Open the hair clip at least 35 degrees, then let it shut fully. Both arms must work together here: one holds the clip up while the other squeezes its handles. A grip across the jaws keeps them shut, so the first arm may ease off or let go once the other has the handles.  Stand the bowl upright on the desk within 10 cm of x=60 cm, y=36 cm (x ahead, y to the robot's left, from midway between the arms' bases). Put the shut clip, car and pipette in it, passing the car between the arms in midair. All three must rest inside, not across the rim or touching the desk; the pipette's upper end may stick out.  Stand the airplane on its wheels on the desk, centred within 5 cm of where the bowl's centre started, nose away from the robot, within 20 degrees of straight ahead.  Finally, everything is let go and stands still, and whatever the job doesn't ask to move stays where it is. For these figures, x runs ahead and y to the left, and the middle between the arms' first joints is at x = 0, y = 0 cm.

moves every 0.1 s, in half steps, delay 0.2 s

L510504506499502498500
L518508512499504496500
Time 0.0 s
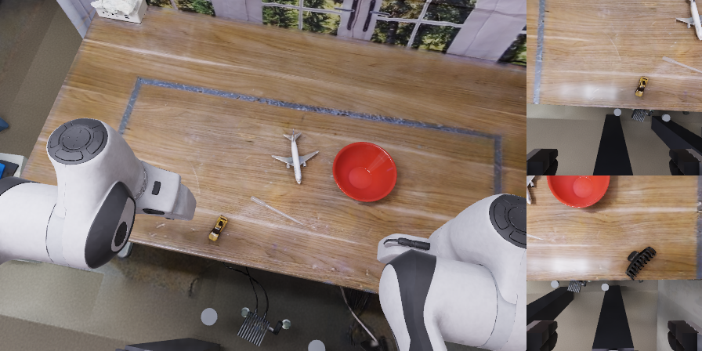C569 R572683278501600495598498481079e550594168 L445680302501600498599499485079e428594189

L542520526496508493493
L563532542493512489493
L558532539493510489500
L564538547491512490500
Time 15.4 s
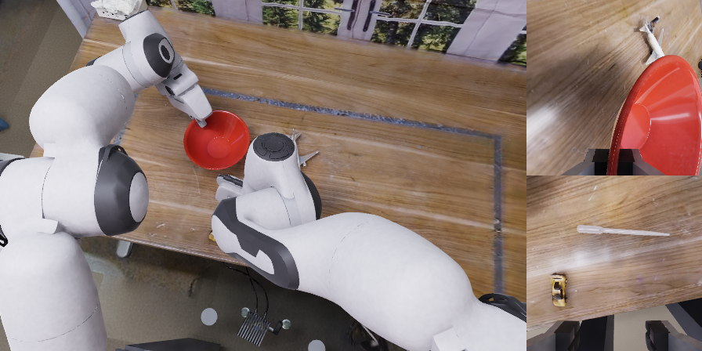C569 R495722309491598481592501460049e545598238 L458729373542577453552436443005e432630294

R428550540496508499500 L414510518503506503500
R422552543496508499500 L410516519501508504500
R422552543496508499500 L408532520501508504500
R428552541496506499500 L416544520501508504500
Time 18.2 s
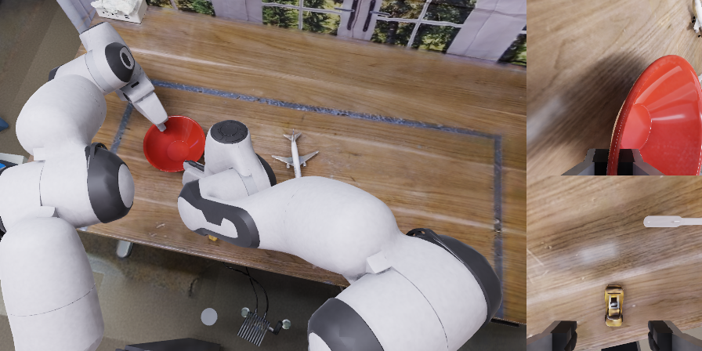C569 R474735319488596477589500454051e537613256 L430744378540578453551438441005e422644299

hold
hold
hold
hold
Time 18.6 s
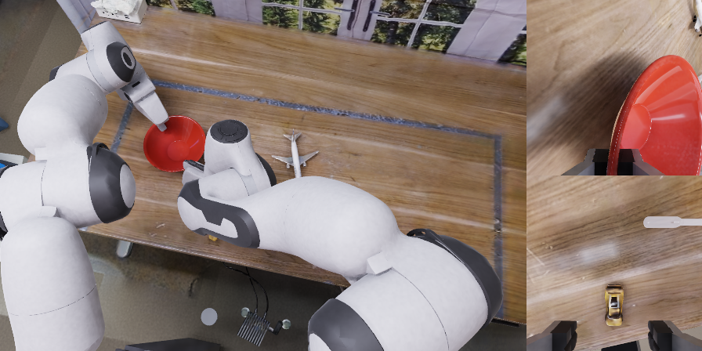C569 R474735319488597477589500454051e537613256 L430744378540579452551438440005e423645299

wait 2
R499510496 L501502498500500500531
R498518494 L501502498500500500531
R494542491 L501500498500500500523
R491562490
R487582491 L501494502
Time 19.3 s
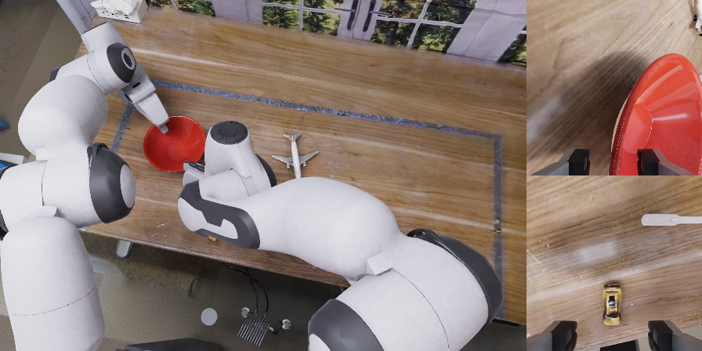C569 R474735318488596476589500455051e537613256 L430745378540578452551438441035e423645299

R483598492 L501492502
R485592498 L497486505
R486580502 L494482510
R489558507 L489464515
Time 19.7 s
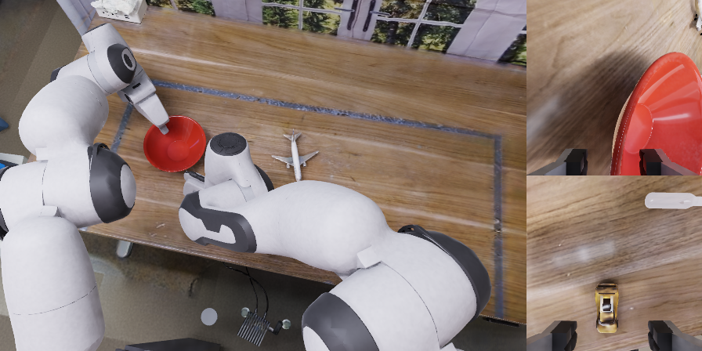C569 R473743314489596475589499455051e535616258 L430745377540578452551438441037e423645299

R489542513 L484446517
R489530515 L485422512500500500505
R490524517506502500500 L486404508499498498505
R490522517 L490418501
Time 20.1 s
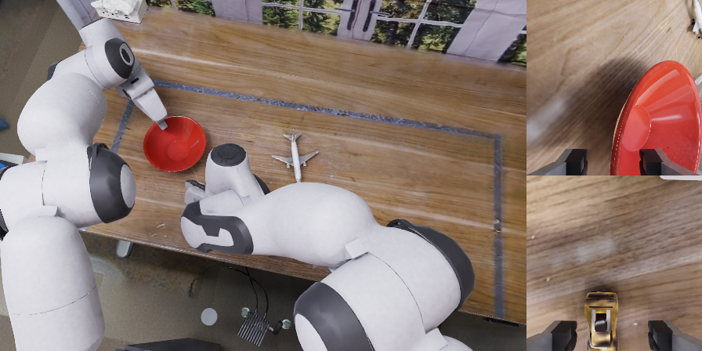C569 R473750312489596475589499455051e534620261 L430742380539579453551439439037e423644299

R490520517504502501496 L504418482503496497509
R490520517 L516420467507494496509
R492520517 L524428457507494494505
R492518517 L536430441512492491507
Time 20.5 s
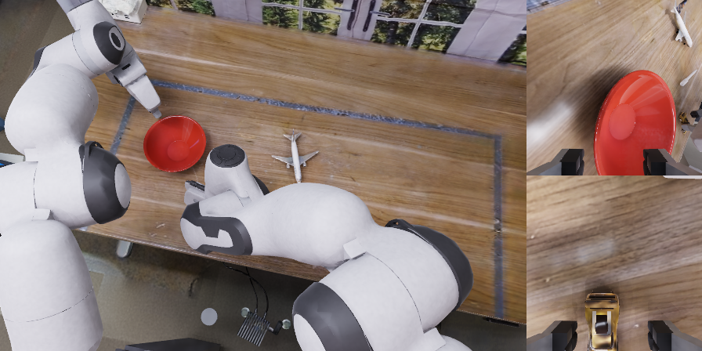C569 R473751313489596475589499455046e533620261 L428730382540580455551440438044e422639297

R493516512502502501495 L548430430516490490507
R494508508502500499495 L550436423518490489506
R497502505500500500493 L554434414520488489500
L556434407522488488500
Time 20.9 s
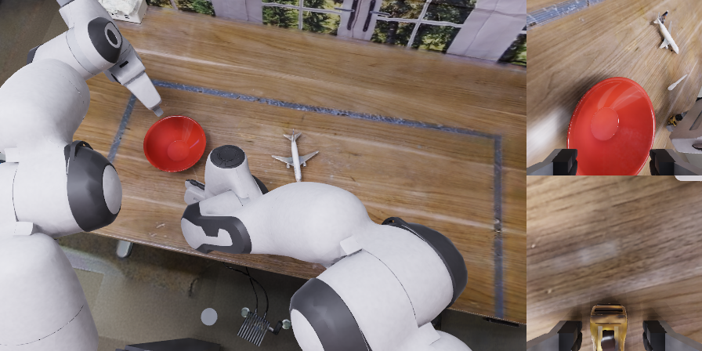C569 R472753314488597477589500454039e533622262 L432721379542582461551443435051e423627291

R500494500 L548442413520490489500
R501496498500500500493 L546446414520490491500
R503496495500500500495 L542450417520490491500
R503496495500500500493 L530466434514492492500
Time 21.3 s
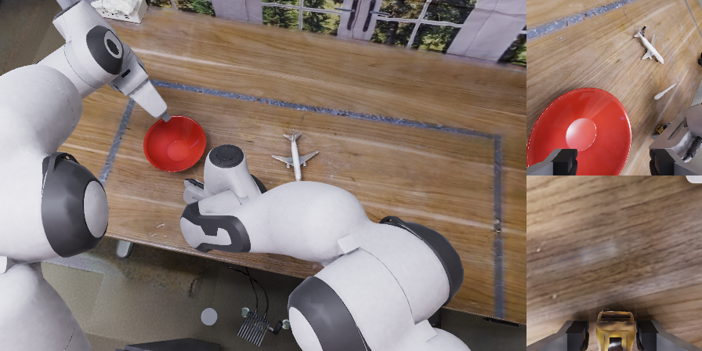C569 R471754315488597477589500454034e532623263 L439714372547583470550447432051e425614282

R503496495500500500493 L519478447509494496500
R503496495500500500495 L509490464505494497500
R503496495500500500495 L506496476503496497500
R503490495500500500506 L506500482503496495500
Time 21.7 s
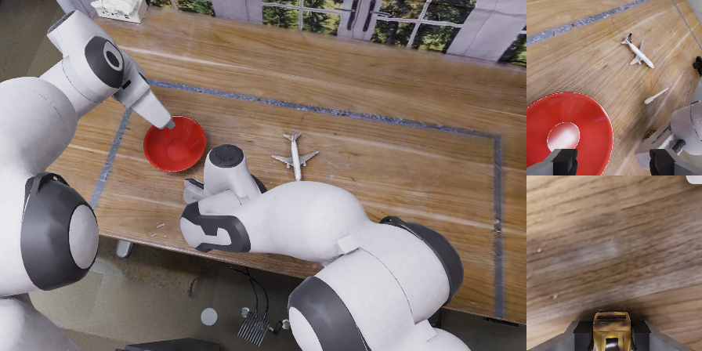C569 R471753315488597477589500454026e532623262 L443708364550584477551450429051e427605272

R503484495 L507500486
R503464495 L505498488
R503444495 L502496491
R504426493 L501494496
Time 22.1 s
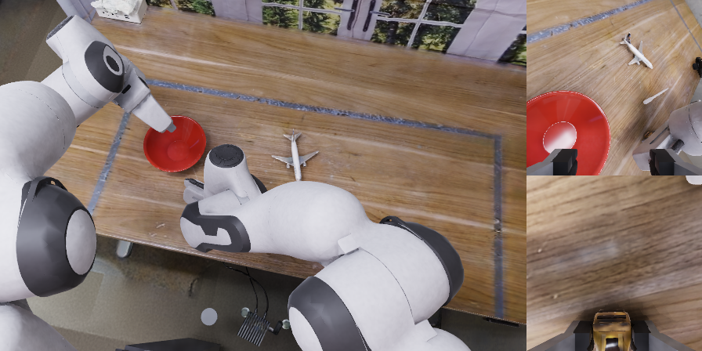C569 R471753315488597478589501454025e532622262 L444708363551583478551451429051e427604271

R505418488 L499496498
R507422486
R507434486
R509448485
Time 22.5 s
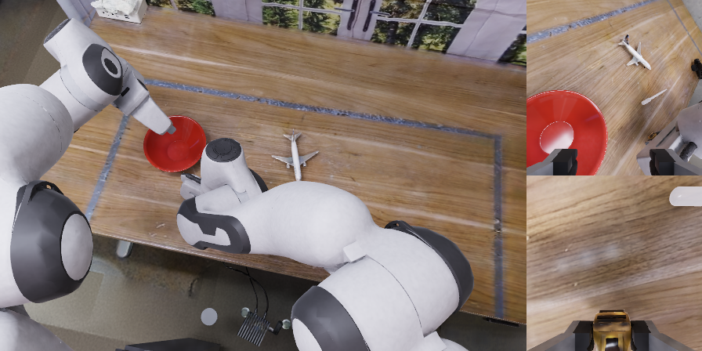C569 R471745316488597479589501455025e533618259 L444707361552583479551451430051e427603269

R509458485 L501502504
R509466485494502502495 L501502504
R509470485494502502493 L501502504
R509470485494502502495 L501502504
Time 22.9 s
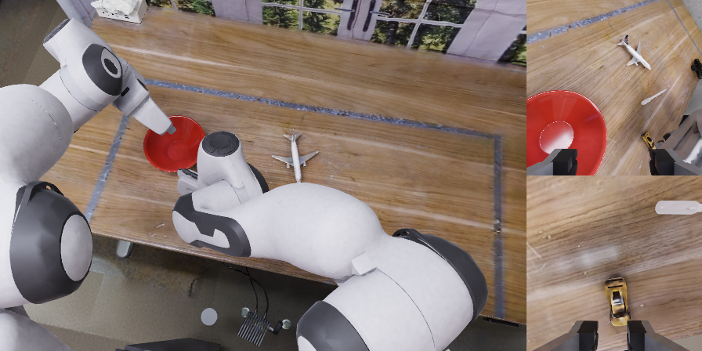C569 R471738316489597480589501455015e534614256 L444707361552583479551451430051e427603269

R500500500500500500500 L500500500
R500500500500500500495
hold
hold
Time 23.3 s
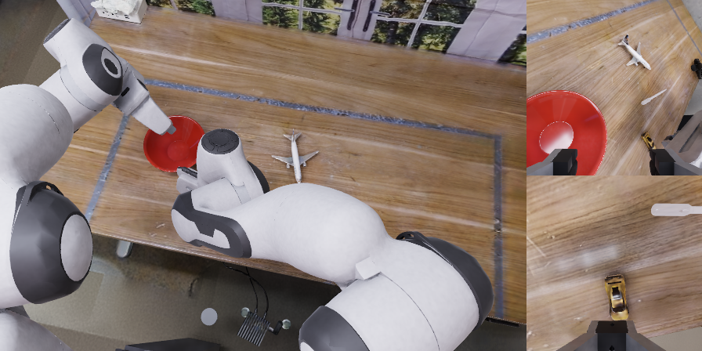C569 R471736316489597480589501455000e534613255 L444707361552583479551451430051e427603269

R500506500502498499517
R500510500504498499517
R502518499509494496532
R499526498515492494517
R499536498520490491527
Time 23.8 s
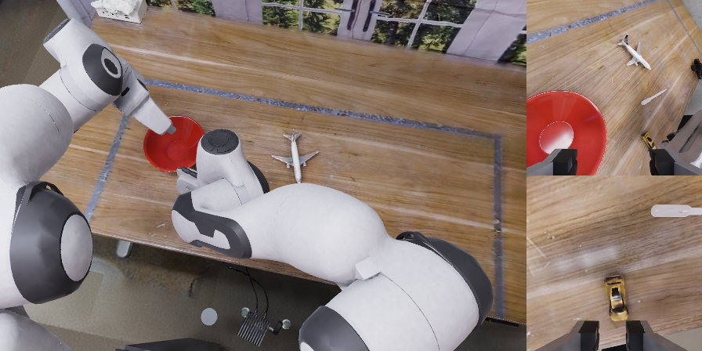C569 R471736316490597480590501456022e534613255 L444707361552583479551451430051e427603269

R499544496524488490516
R501550496524488490510
R501554498522488490500
R502552499517490494500
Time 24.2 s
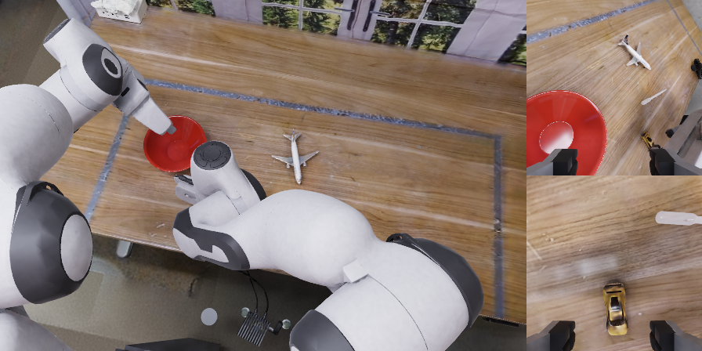C569 R471741316495599489592500461053e531614254 L444707361552583479551451430051e427603269

R502548501513494495500
R503540503510496497500
R502528506506498498500
R502522506
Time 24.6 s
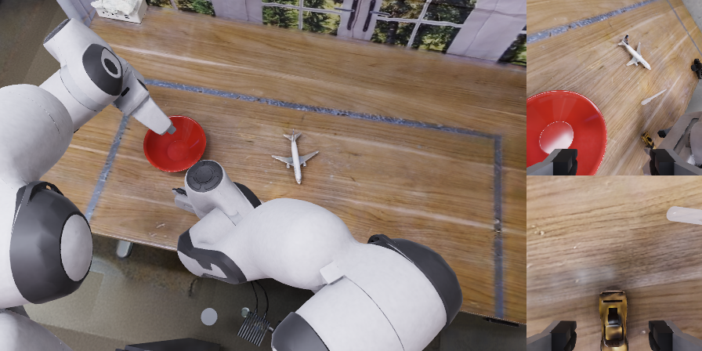C569 R471748315500600497594499465052e527616254 L444707361552583479551451430051e427603269

R502520506
R500522508
R500520506
R498520507
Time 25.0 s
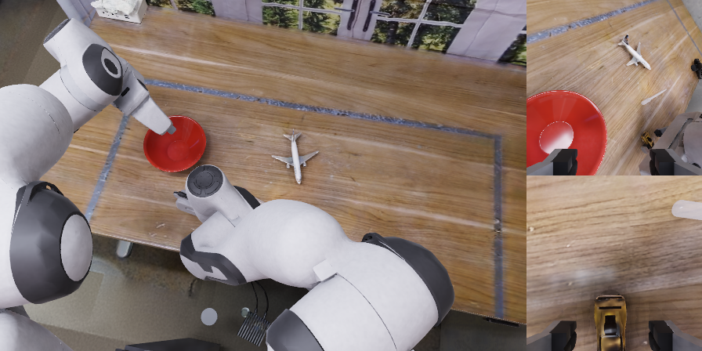C569 R471750315500600498594499466052e526617255 L444707361552583479551451430051e427603269

R496520507
R496518509
R496516509
R496512509504500501495
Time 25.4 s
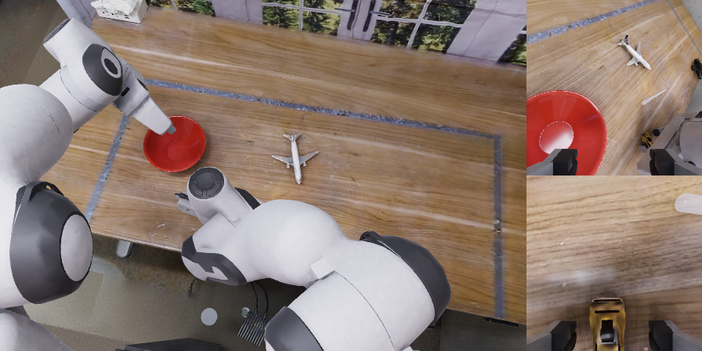C569 R472752315500600498594499466052e525618256 L444707361552583479551451430051e427603269

R495510512504500501495
R494508510
R496508509
R496506509
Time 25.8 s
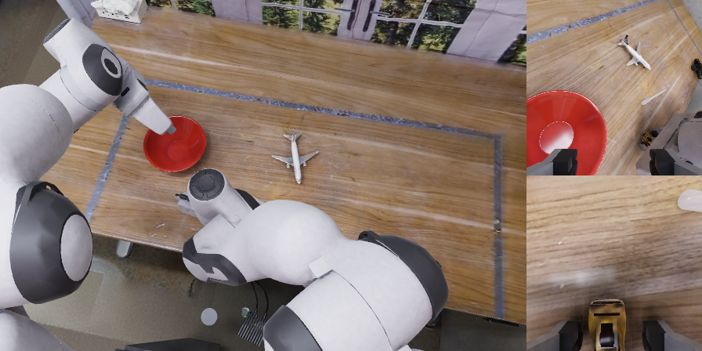C569 R472753315500600499594500466042e525619256 L444707361552583479551451430051e427603269

R498506507
R497504505
R499502502500500500496
hold
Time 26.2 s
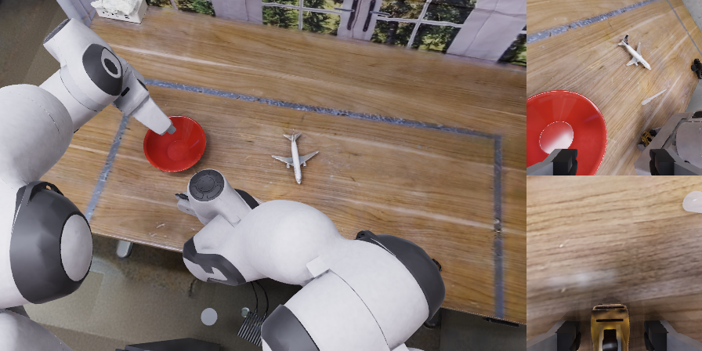C569 R471754316500600500594500466045e524620256 L444707361552583479551451430051e427603269

hold
R501494498
R501496498
R501496498
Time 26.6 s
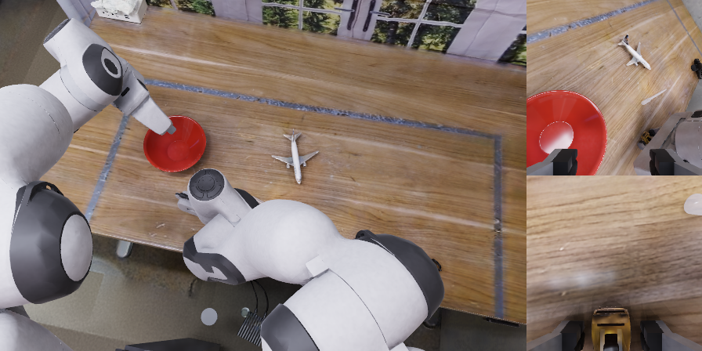C569 R471754316500600500594500466040e524620257 L444707361552583479551451430051e427603269

R501496498
R501496498500500500495
R503496497498500501495
R503496497
R503496497498500501505
R503496497
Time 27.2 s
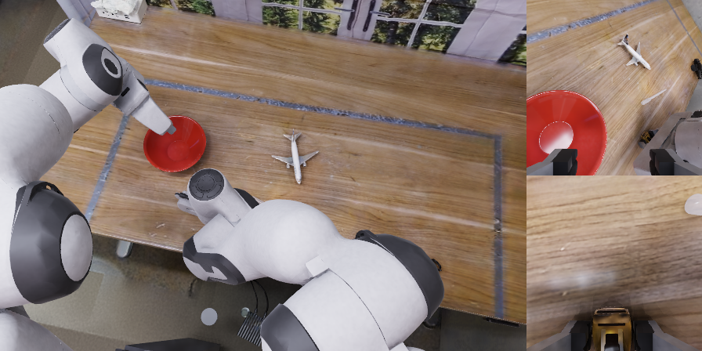C569 R471754316500600500594500466032e524620257 L444707361552583479551451430051e427603269

R503496497
R503496497
R503496497498500501495
R503496497498500501495
R501496496498500501493
R501496496500500500493
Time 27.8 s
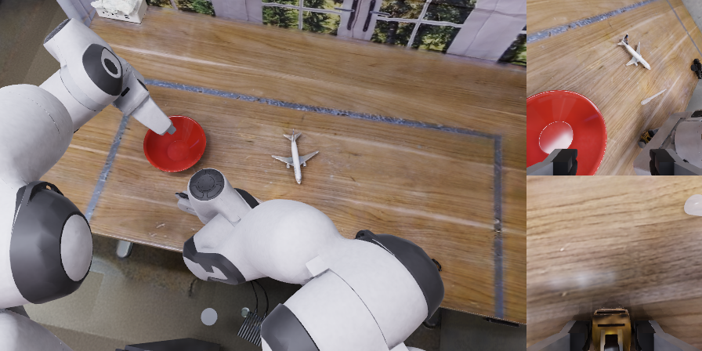C569 R472754316500600500594500466028e524620257 L444707361552583479551450430051e427603269

R501496496499498498495
R501496496499498498495
R501496496499498498506
R501496496
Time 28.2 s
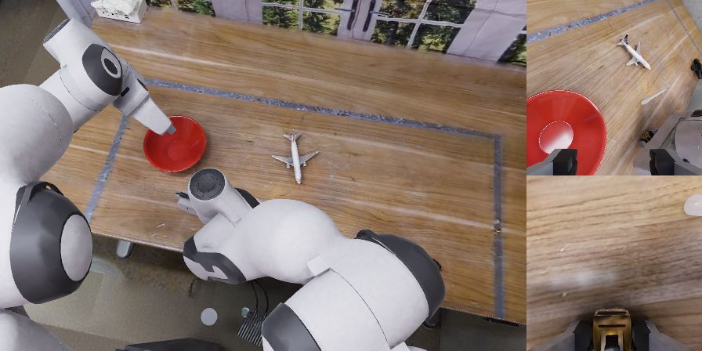C569 R472754316500600500594500466025e524620257 L444707361552583479551450430051e427603269

R501496498
R501498498
hold
hold
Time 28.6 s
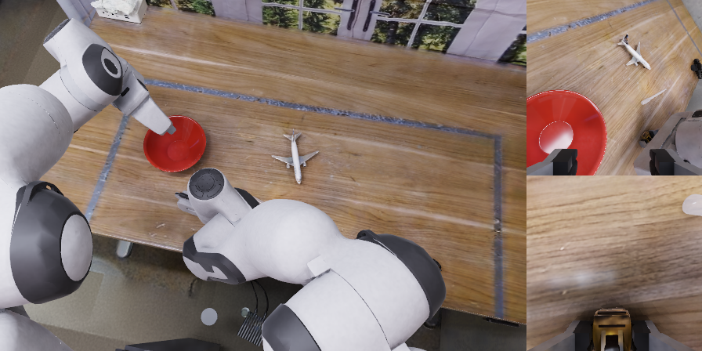C569 R472754316500600500594500466025e525620256 L444707361552583479551450430051e427603269

hold
hold
hold
hold
hold
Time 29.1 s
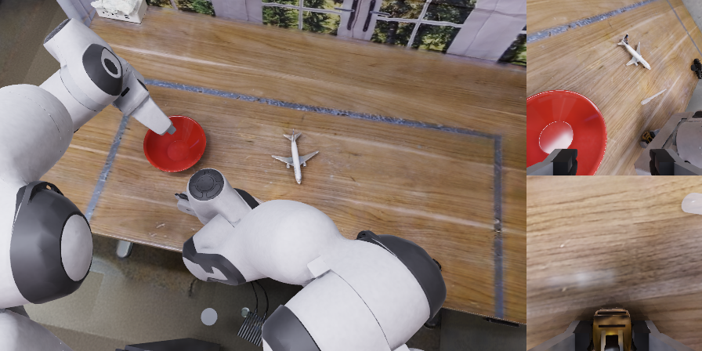C569 R471754315500600500594500466025e525619256 L444707361552583479551451430051e427603269

hold
R502496501
R501492502
R501478502 L504500499498496501500
R500464500 L506500498494494502500
R504448501498506501500 L515500496487484505500
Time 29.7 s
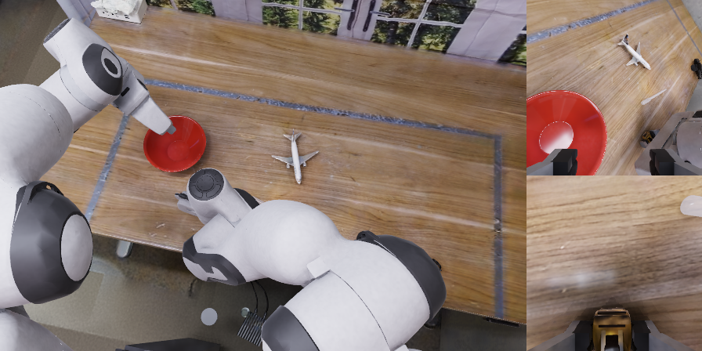C569 R472753316500600500594500466025e525619256 L444707361552583479551451430051e427603269

R509436502497510503500 L523500494480478509500
R518434506493522504500 L533498493474468513500
R527436509489530505500 L539498492469464514500
R539448515485540506500 L541498489465460517500
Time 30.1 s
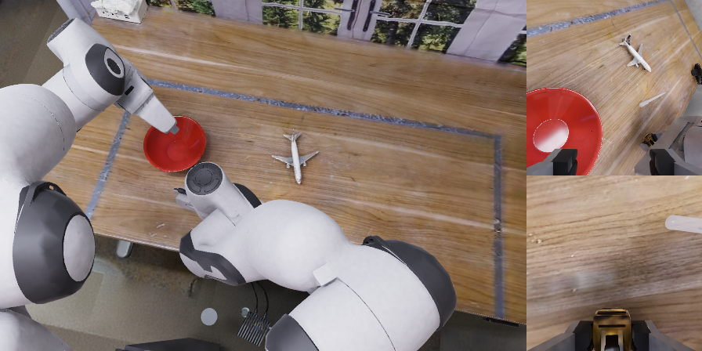C569 R472747317501600500593499464025e526615254 L446707361552583478556448436051e428603269

R546460519483546506500 L541498489463458518500
R549468520483552506500 L539498490463458518500
R545474521483556506500 L537500490463458518500
R541474522483556506500 L537500490463458518500
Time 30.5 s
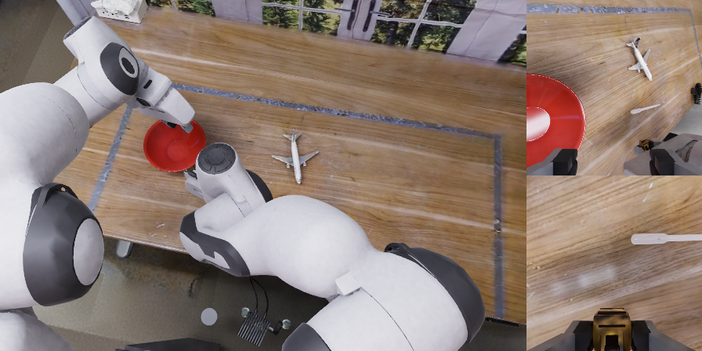C569 R478738320498600494586498449025e530611251 L453707359551582474570443457051e430603270

R539472523483558506500 L537500490463456518500
R538470527483558506500 L537500490463456518500
R537468530483558505500 L539498490463456518500
R538468534483558505500 L539498490463456516500
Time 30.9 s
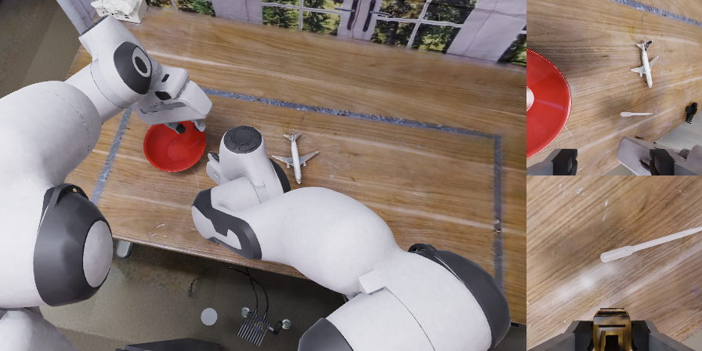C569 R486735322494599487570495429025e535609251 L459706357550581469581444483051e433603270

R538470536483558505500 L541498491463456516500
R539470537483558505500 L539498492463456516500
R541472537481558505500 L539498492463456518500
R541472537481558505500 L541498491463456518500
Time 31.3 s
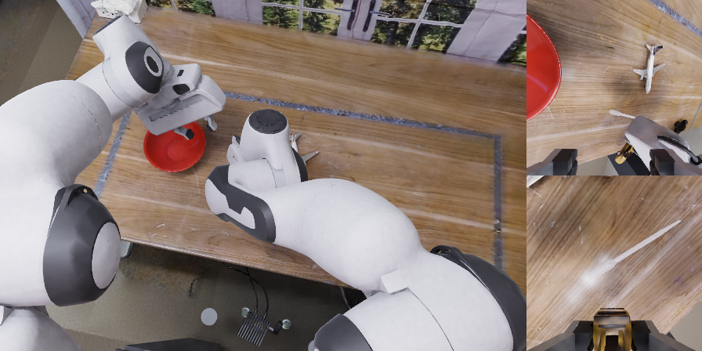C569 R492730326487597481549490414025e539607250 L465706356550579465586450510051e435604271

R541472537481558505500 L541498491463456518500
R541470539483558505500 L541498491463456516500
R541470539483558505500 L541500491463456516500
R541470539483558505500 L539500492463456516500
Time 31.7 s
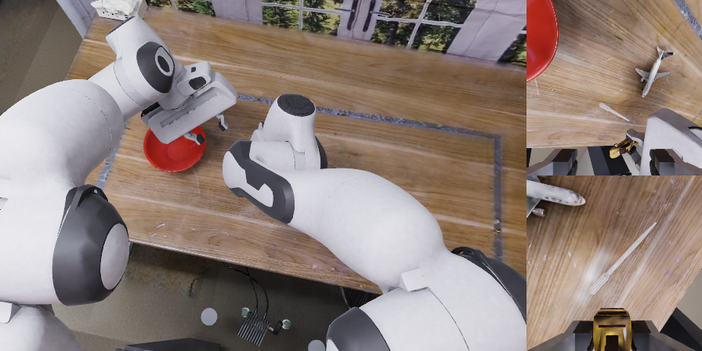C569 R499726330479595477526483405025e542607251 L472706354552576461585461537051e437604272

R543470538481558505500 L539500492461456518500
R541472537481556505500 L539498492461456518500
R541472537481554505500 L541498491463456518500
R536476534485548504500 L541498491463456516500
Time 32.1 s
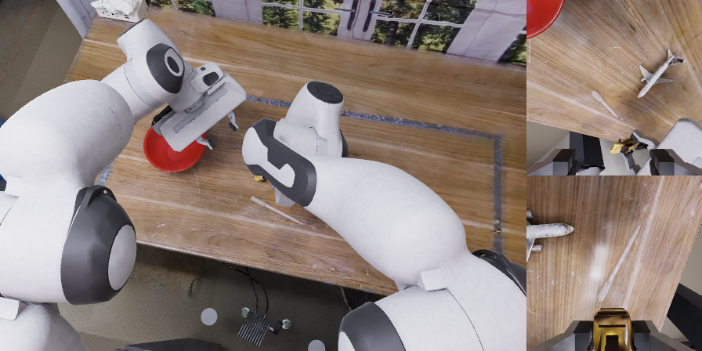C569 R505722333472593477504477403025e545606251 L477706353554573459578474557051e438605272

R531480531486542502500 L541498491463456516500
R518488522490530501500 L541498489461456516500
R506494517492520500500 L539500490461458518500
R501498512494512502500 L541500489461458518500
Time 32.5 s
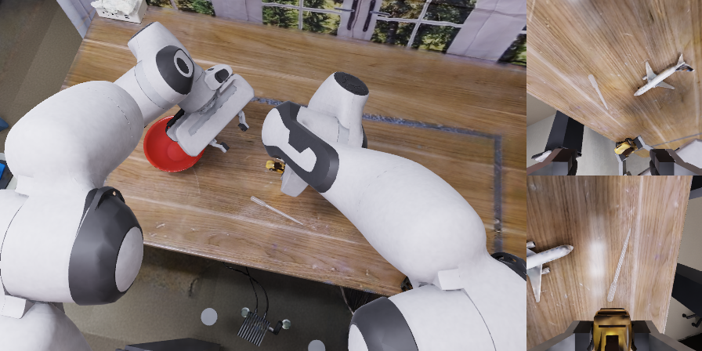C569 R511718337465591478481470407025e547606250 L485705351558570458563494577051e440605273

R499500511496510501500 L537500490465460515500
R499500513496508501500 L527500491472468513500
R499500513496508501500 L521500493476472512500
R501500512496506501500 L516500492480474511500
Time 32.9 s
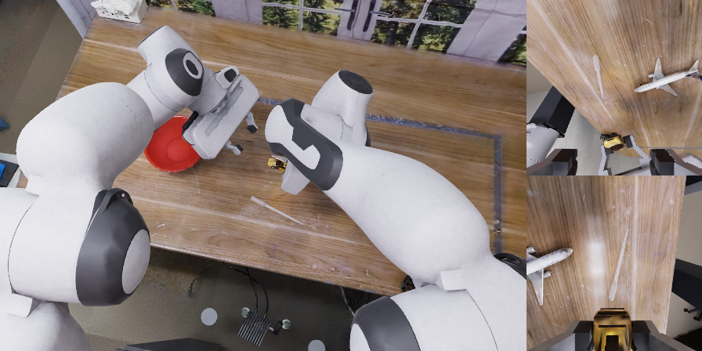C569 R512717338464590478478468408025e548605250 L491705350561567457547513587051e442606273

R501504510 L516500492480476509500
R500506508 L516502492484478508500
R497508505 L516504490484478508500
R497508503 L516504490484478510500
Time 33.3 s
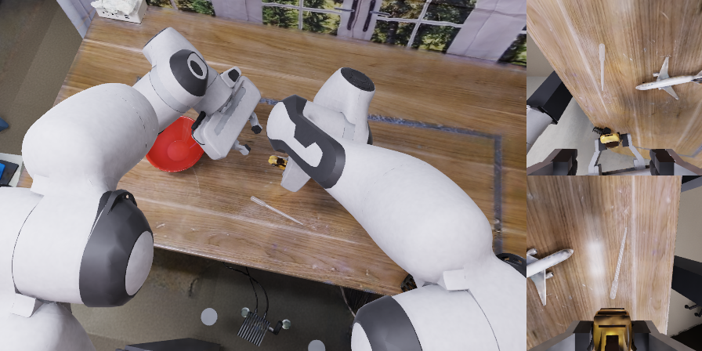C569 R512716339463590478475467409025e548606251 L494704350563565457537523590051e443606273

R497506503 L513504488486480510500
R499504502e488502501 L508506490490484509500
Re489500497 L502506491495488505500
L498506492497492505500
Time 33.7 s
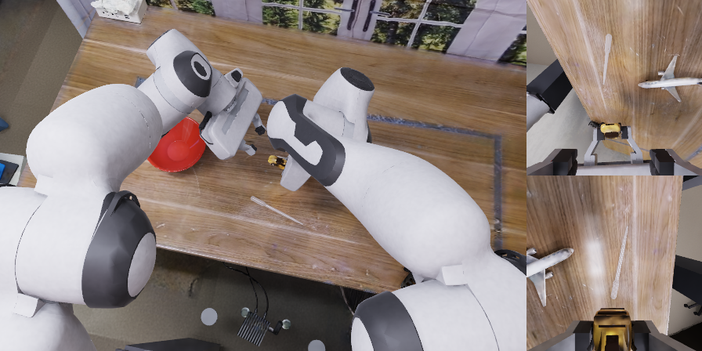C569 R512717339462590477475466409025e548606252 L497704349564563457529531590051e443606273

L496506493499492504500
L497506495499494504500
L497506495501494504500
L498502494
